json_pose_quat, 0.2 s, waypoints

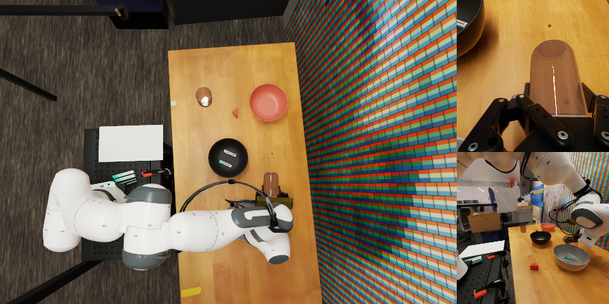R 692 66 35, 4 69 -72, 100 -4 2, 68. Camera 502 87 1246, 0 11 -99, 100 1 1
{"arm": {"position": [0.692, 0.066, 0.035], "rotation": [0.251, -0.667, -0.646, -0.274], "gripper": 0.068}}

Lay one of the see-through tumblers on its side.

{"arm": {"position": [0.692, 0.067, 0.030], "rotation": [0.260, -0.670, -0.640, -0.270], "gripper": 0.027}}
